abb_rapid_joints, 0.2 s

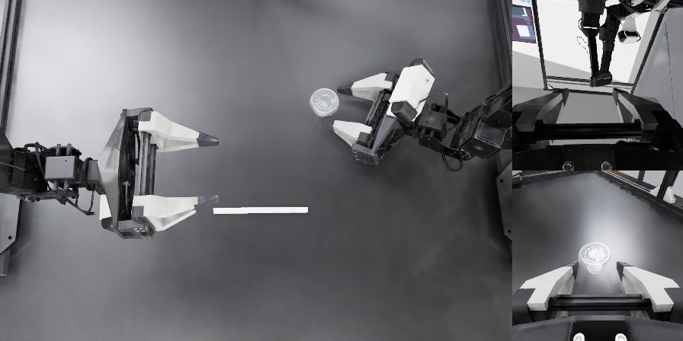R joints -28 27 64 -1 -70 -1, 167 -127 21, 42 84 -34, 89 -45 0, 55. L joints 3 -6 64 2 -60 173, 11 61 210, 1 -100 3, 99 1 -11, 66. Camera -152 9 781, 27 -1 -96, -1 -100 0
T_ROB_R: MoveAbsJ [-27.9,26.6,64.0,-0.5,-70.4,-0.5], vmax, fine, tool0;
T_ROB_R: g_MoveTo 55.1;
T_ROB_L: MoveAbsJ [2.6,-5.8,63.5,2.4,-59.6,172.7], vmax, fine, tool0;
T_ROB_L: g_MoveTo 66.0;

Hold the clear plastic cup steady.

T_ROB_R: MoveAbsJ [-27.4,27.7,61.3,-0.4,-68.3,-0.7], vmax, fine, tool0;
T_ROB_R: g_MoveTo 49.7;
